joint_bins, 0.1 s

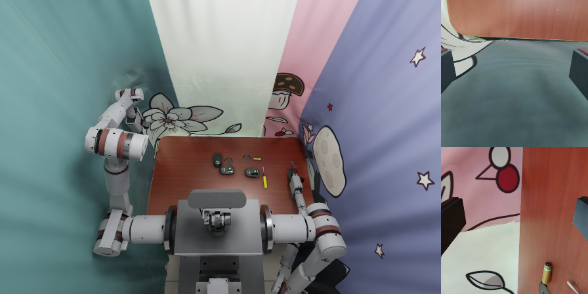R joints 64 -103 -60 -117 59 36 27, 399 -417 108, 94 -2 -35, -35 -1 -94, 78. L joints -75 107 -89 107 -19 57 95, 465 375 370, 3 1 -100, -100 -1 -3, 78. Camera -102 -19 1346, 46 1 -89, 0 -100 -1

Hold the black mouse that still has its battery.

131 129 127 129 126 132 123 255 128 128 128 128 128 128 128 255
